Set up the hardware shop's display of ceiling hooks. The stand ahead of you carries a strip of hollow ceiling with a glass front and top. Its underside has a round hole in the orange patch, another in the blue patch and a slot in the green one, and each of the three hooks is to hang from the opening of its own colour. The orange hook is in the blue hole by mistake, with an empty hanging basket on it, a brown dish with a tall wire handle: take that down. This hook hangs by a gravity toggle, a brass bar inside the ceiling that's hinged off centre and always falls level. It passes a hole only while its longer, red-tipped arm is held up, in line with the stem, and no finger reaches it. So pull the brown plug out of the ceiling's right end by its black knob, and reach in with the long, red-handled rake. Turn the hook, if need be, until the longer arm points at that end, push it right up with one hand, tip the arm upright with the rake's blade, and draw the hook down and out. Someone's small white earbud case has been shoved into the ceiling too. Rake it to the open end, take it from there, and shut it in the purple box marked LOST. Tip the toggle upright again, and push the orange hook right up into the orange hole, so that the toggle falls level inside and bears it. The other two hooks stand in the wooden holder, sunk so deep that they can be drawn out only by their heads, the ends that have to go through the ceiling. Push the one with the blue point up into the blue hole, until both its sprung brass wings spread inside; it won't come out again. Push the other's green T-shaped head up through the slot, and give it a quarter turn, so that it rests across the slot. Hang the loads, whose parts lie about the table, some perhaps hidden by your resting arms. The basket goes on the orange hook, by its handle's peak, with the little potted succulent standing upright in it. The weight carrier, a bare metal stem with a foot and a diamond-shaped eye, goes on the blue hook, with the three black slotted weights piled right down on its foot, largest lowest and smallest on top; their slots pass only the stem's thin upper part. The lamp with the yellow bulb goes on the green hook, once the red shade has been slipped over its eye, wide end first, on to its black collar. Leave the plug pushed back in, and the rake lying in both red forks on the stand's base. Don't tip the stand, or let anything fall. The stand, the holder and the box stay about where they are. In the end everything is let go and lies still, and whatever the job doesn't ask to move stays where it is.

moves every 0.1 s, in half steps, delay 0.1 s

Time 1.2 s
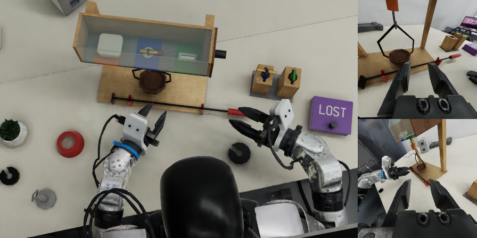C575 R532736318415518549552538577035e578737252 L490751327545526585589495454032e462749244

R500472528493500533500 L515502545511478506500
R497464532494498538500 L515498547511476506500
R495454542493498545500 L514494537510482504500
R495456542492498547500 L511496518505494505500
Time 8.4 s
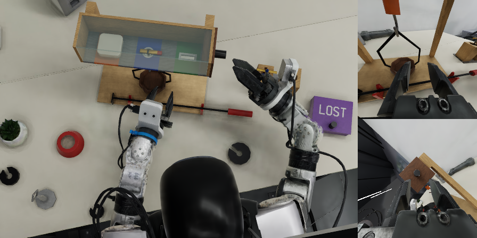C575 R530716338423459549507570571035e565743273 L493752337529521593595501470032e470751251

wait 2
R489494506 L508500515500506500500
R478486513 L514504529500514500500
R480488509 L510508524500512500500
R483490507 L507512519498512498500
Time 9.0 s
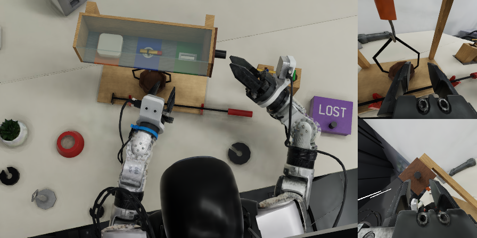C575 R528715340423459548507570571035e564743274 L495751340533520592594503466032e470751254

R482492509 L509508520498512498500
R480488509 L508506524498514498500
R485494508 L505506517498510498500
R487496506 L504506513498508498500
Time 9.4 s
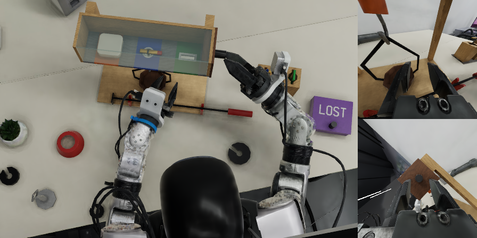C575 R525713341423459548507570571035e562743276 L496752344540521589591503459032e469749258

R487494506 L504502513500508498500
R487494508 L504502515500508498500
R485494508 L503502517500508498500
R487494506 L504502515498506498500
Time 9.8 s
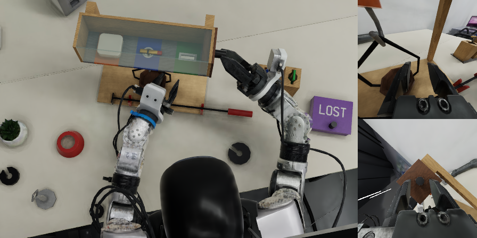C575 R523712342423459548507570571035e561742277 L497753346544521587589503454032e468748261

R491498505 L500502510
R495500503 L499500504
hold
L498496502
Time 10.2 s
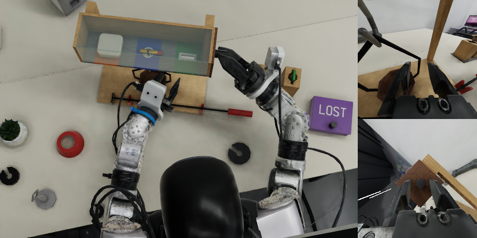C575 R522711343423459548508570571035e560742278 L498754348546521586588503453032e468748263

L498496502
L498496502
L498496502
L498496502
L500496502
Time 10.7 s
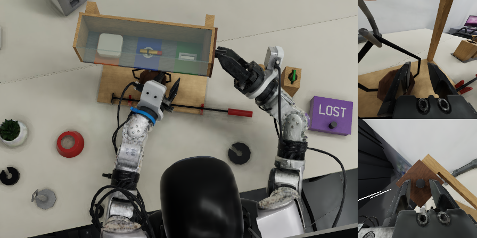C575 R522711343423459548507570571035e560742278 L498754348546521586588502453032e468748263

hold
hold
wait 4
R500500500502500500464 L500500502500500500468
R500500500502500500464 L500500500500500500468
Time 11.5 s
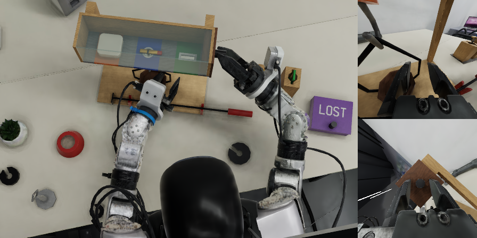C575 R522711343423458548507570571028e560742278 L498753348546521586588502453026e468748263

R500500500502502500478 L500502500500500500482
R500500498500500500484
R500500498500500500484
R498500498500500500484
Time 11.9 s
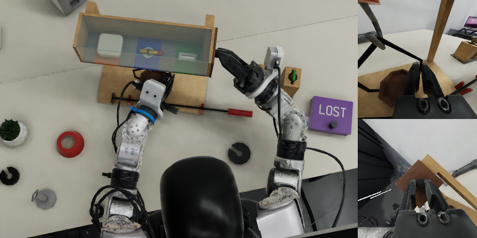C575 R522711343423458549507570571016e560742278 L498753348546521586588502453004e468748263

hold
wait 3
R513500496 L499490496
R527500494 L499480494
R542500493 L498472486
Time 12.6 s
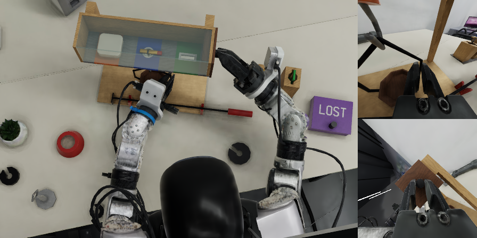C575 R523711343423458549508570571016e561742278 L498752348546521586588502452004e468748263

R550500494 L495472479
R559508487497500493490 L494480465
R566514480496502487490 L491486456
R559520471494504475490 L500498449500506498497
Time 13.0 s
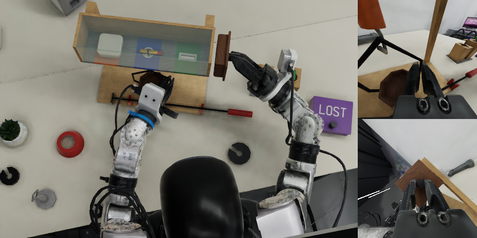C575 R531713341422463549511570570016e566741276 L497749343547521586588502452004e467749260

R544526465493504468490 L508504449500514498497
R537528461492504460490 L520516451496528497497
R535530461492504460490 L530518454496536497497
R534528463494506459490 L538506476496536499497
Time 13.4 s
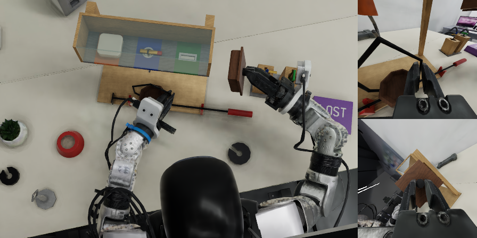C575 R538720335417484553527571565016e574738269 L498751334555522581583500444004e464749254

R534530463494506461490 L541496496496534501497
R534526467494506463490 L548498528498530502497
R533524473496506465490 L549502548502524500497
R530518478497506471490 L544510554502518498497
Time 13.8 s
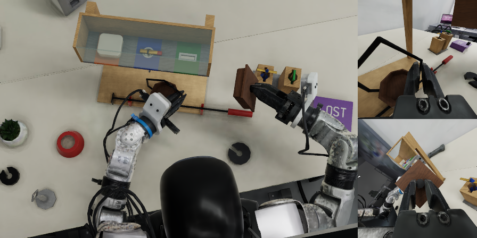C575 R543726329417507555545566560016e580734263 L506750336570523568570501428004e463747260

R532524475495506467490 L535516546502516500497
R539530472492508460490 L530518541502514500497
R542536468493508456490 L518524527502508502497
R542534468493508454490 L510528516
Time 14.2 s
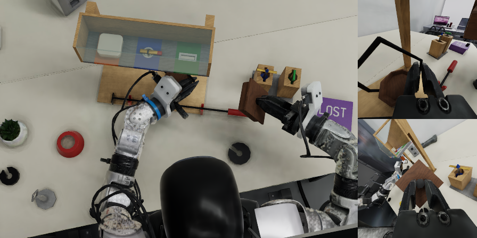C575 R547732323421527555559558556016e584731258 L513752344577520561562500422004e467744271

R544536468493508454490 L501526506
R544534468493508454490 L499522506
R546536469493510454490 L501512504
R546534469493510452490 L501502504
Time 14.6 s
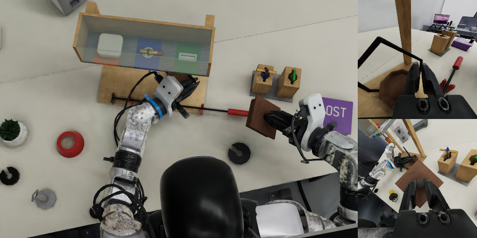C575 R552739317432550554574544552016e586727252 L514757345577521561562501422004e469743272

R546536467491508452490
R548536467491508452490
R548536467491508452490
R549536469491510452490e509466471
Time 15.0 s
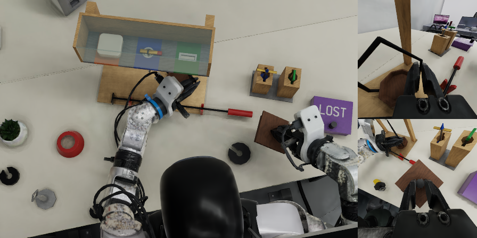C575 R557746310450569552584525548016e587723247 L514757345577521561562501421004e469743273

R545534473493508456490e508464473
R538532478496508463490
R522528487498506477490
R523530494499506484490
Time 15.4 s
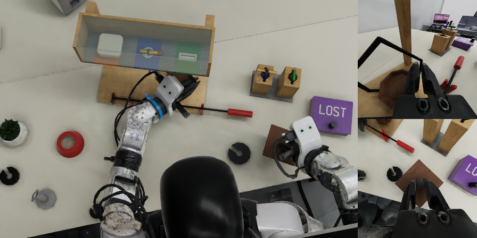C575 R562753304468581549589507545016e588719243 L514757345577521561562501421004e469743273

R523522498500506490490
R520520499501504492490
R516518501501504494490e502490490
R516520503501504494490
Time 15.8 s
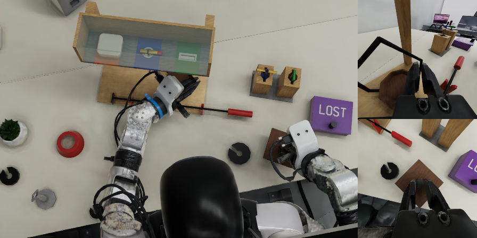C575 R563757304472583549590503544016e588720242 L514757345577521561562502421004e469743273

R516514503501504496490
R519512505501506496490
R518514503499506496490
R516518501499506496490
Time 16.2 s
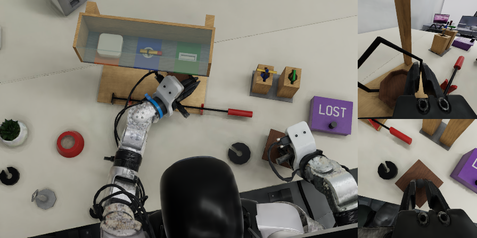C575 R562759304473583549589503545016e588720241 L514757346577521561562502421004e469743273

R518518503501506496490
R518512503501504496490
R518506503
R518502501
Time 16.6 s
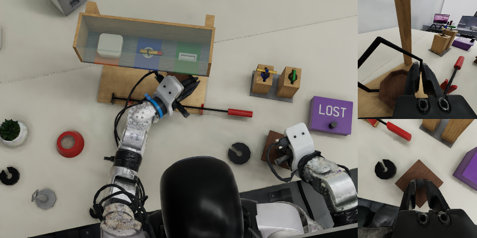C575 R562762304473583549590503544016e587720241 L514757346577521561562502421004e469743273

R518500503501504496490
R518500503501506496490
R518500503501506496490
R518502501501506496490
R518502501501504496490
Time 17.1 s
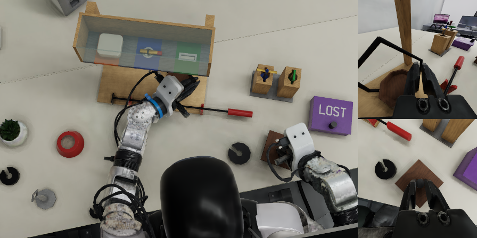C575 R562762304473583549590503544016e587720241 L514757346577521561562502421004e469743273

R518500501
R518500501501504496490
R518500501499504496490
R518500503499504494490
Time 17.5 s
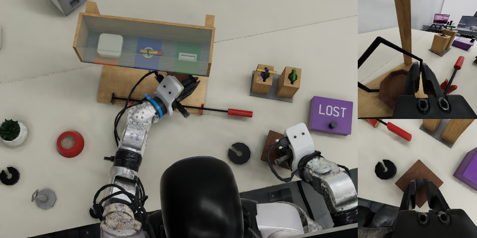C575 R562762304472582549590504544016e587720240 L514757346577521561562502421004e469743273

R518500501499504496490
R516502501501504496490
R516500501
R516500503501506496490
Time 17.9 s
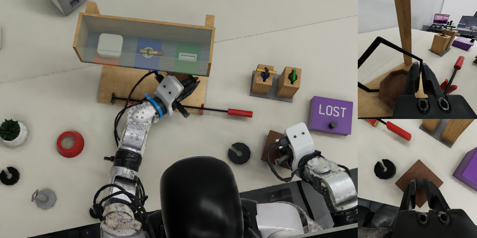C575 R563762304473583549590503544016e587720241 L514757346577521561562502421004e469743273

R516500501499504496490
R516502499499504496490
R514500498
R516500501
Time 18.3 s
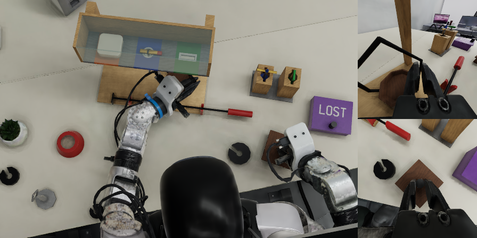C575 R563762304473583549590503544016e587720241 L514757346577521561562502421004e469743273

R516500501500504498520 L500500500500502500533
R516500503500504498520 L500500500500502500533
R516500501501506496517 L500502498498502500524
R518502499499506494500 L498506498498500500505
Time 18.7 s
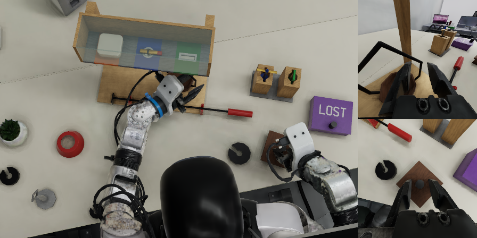C575 R562761304472582550589503545033e587720240 L514756346577521560561502421033e469743273

R525482486499506496500 L479500482
R529460472499504496500 L457494467
R539456474506512499500 L438488460496496497500
R545464485516518499500 L431482463495492495500
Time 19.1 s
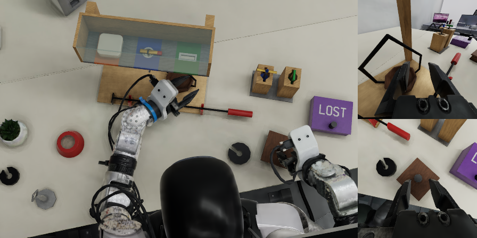C575 R565758301474583550590503543035e587718237 L509756342577522560561503421036e466744270

R541478496516518499500 L450484474495494495500
R543490507519516495500 L444486481493488493500
R543500511519518495500e482496471 L436492484491484492500
R547508508519522497500e477500468 L418494483489478492500
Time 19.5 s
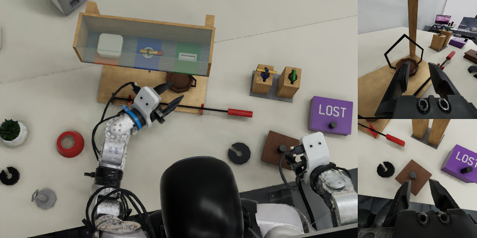C575 R568755300476576560594502535035e583718230 L499754338574522564565499424036e460745263

R550512506517522497500 L415492484487478492500
R550512506519524497500 L413492484487476492500
R548514504517522497500 L411494484487476492500
R548512502517522497500 L412494482487476492500
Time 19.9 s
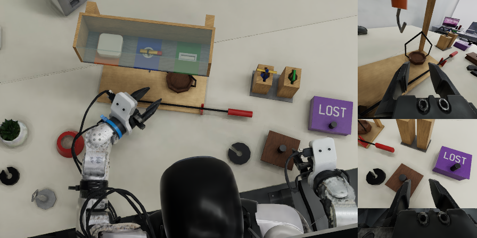C575 R574756302483567572597500523035e578721225 L485752335567523571574492433036e455745256

R548512504517522497500 L410494480487476494500
R548514502515522496500 L410494480489476494500
R546514501515522496500 L410496478488474496500
R547514497515522496500 L409496475488474496500
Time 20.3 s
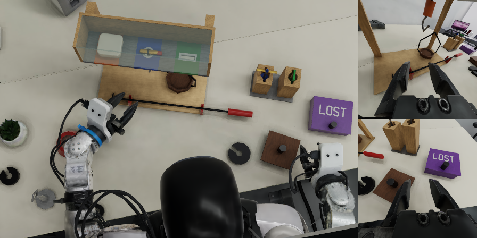C575 R579757304491558581599500511035e573725223 L471751332557526578582487444036e451743251

R547514497516522499500 L409496475488474498500
R547514497515522496500 L409496473488474500500
R547514497515522496500 L409498471488474500500
R545514495515520496500 L410498469489474502500
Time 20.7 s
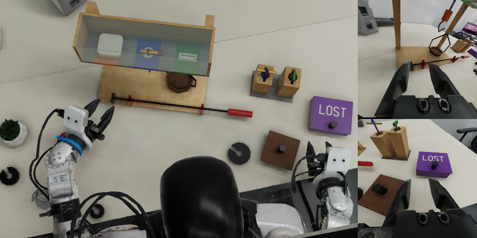C575 R584759306500547588600502499035e568730223 L457750328546531583589483457036e447741246

R541514494513518496500 L408498467489474502500
R538512492509516497500 L408500465489474504500
R534510491507514497500 L408500465489474504500
R526508490503510496500 L407506463489472506500
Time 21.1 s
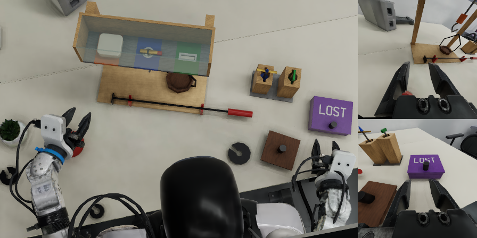C575 R589761307509539592599504489035e564734224 L443750323534536587594484470036e445739241

R520506487499506494500 L407508461491472507500
R516506486497504493500 L407510461491472509500
R514506486495504495500 L405512460492472511500
R514506488495502495500 L405514458492472513500
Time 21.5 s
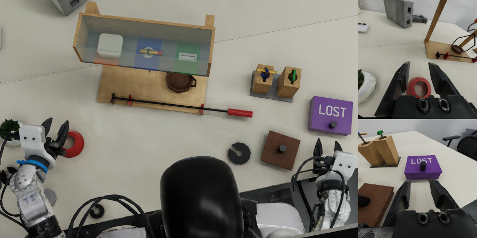C575 R590761307511536593599504487035e563735225 L430751318520541589598486485036e443736238

R512504488495502495500 L406518457492472513500
R512504488495502495500 L408518457492474515500
R512506488494502497500 L414520458494476513500
R512506488494502497500 L425518460494478513500
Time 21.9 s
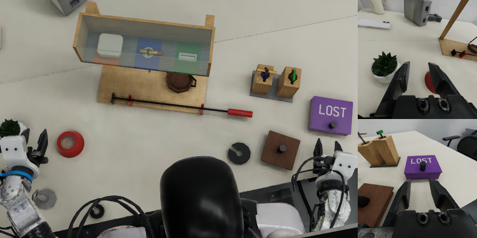C575 R590761307511536593599504487035e563735225 L416753313505544590600492499036e443735236

R512506488495502495500 L437516464494480511500
R512504488495502495500 L454512470495486507500
R512504488495502495500 L460512473495488507500
R512504488497502495500 L461512476493488505500
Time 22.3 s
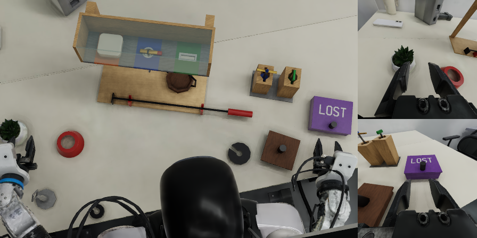C575 R590761307511536592599504487035e563735225 L409755309496544590600496507036e443735235

R512504488497502495500 L463510476493488507500
R512504488495502495500 L465510476495490505500
R512506488495502495500 L467504479497492506500
R512506488494502497500 L469506479495490505500
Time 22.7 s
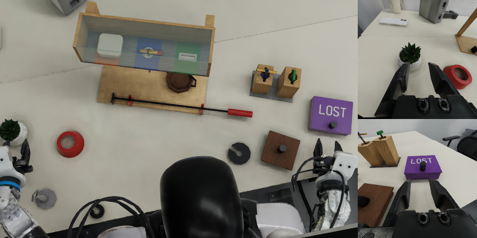C575 R590761307511536593599504487035e563735225 L405757308491545589599498511036e443735235

R512504488495502495500 L471504479495492505500
R512504488495502495500 L473502481495492505500
R512504488495502495500 L477502482495494503500
R512504488495502495500 L482500485495496503500
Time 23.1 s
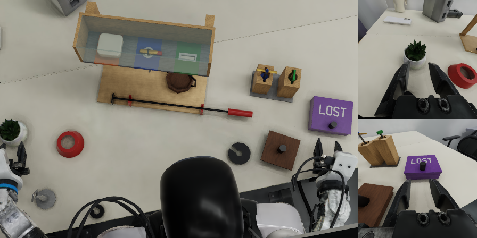C575 R590761307511536593599504487035e563735225 L403758306488546588599499513036e443735235

R512504488495502495500 L484498487497496504500
R512504488495502495500 L486498488497496504500
R512504488495502495500 L486498488497496504500
R512504488495502495500 L486500488495496503500
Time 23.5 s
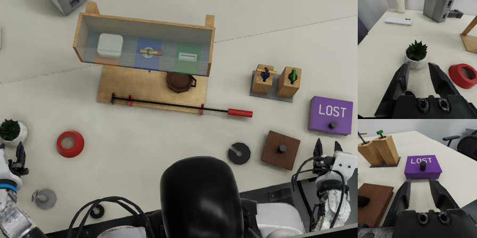C575 R590761307511536593599504487035e563735225 L402757306488545588599500514036e442735235

R512504490496502497500 L488500488495496503500
R509502493 L488500488
R507502495 L488500488
R505502495 L488502486
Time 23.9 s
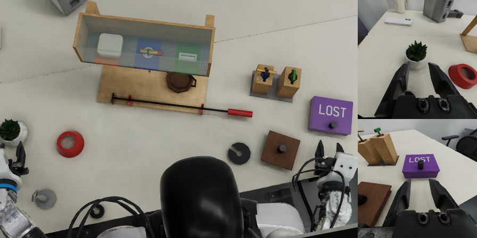C575 R591761306512537592599502486035e563735225 L402757306488545588599500514036e442735235

R503502496 L488502486
R503502496 L488502486
R503502496 L486502486
R503502496 L486502486
R503502496 L490502488
R503502496 L490502488
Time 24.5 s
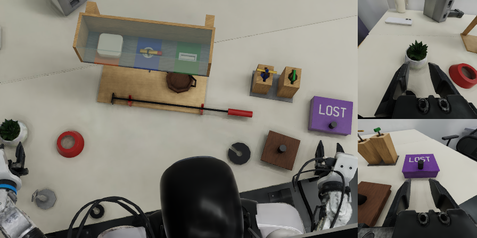C575 R592761306512537592599502486035e563735225 L402757306487546588599500514036e442735235

R503502496 L489502490
R503502496 L491502491
L491502491
L491500491
L491500491
L491500491
L491500491
L491500491
L493500493
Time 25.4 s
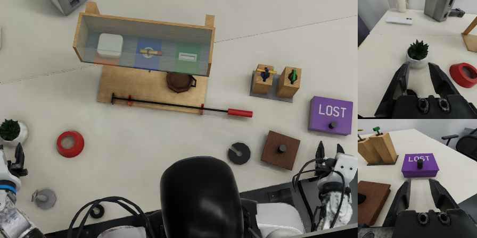C575 R592762305512538592599502486035e563734224 L402757305487546588599501515036e442735235

L495500495
L493500495
L495500495
L495500495
L495500495
L495500495
L495500495
L495500495
L495500495
L495500495
L497500495
L496500497
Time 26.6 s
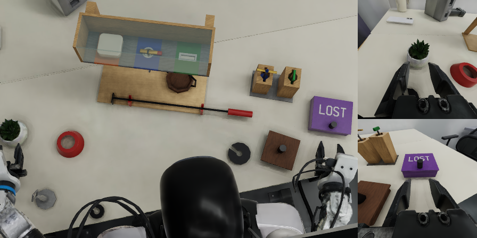C575 R592762305512538592599502486035e563734224 L401757305486547587599501515036e442734235

hold
hold
hold
hold
R500500500500500500464 L500500500500500500540
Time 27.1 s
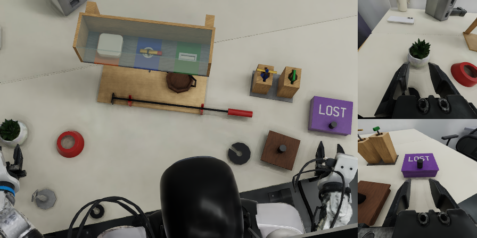C575 R592762305512538592599502486035e563734224 L401757305486547587599501515036e442734235

R500500500500500500464 L500500500500500500540
R500500500500500500478 L500500500500500500530
L502500500500500500511
hold
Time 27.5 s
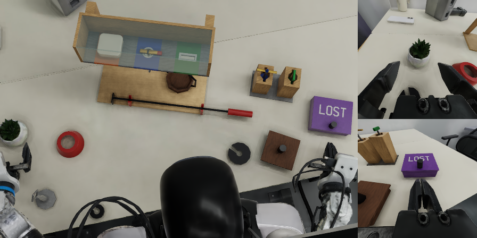C575 R592762305512538592599502486000e563734224 L401757305486547587599501515078e442734235

hold
hold
hold
R505510519
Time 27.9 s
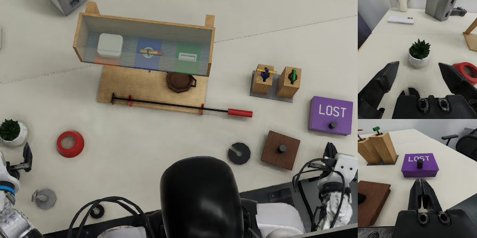C575 R592762305512538592599502486000e564735225 L401757305486547587599501515079e442734235

R510520538
R511520544 L497510516
R508520536 L495518532
R504506523 L495526542
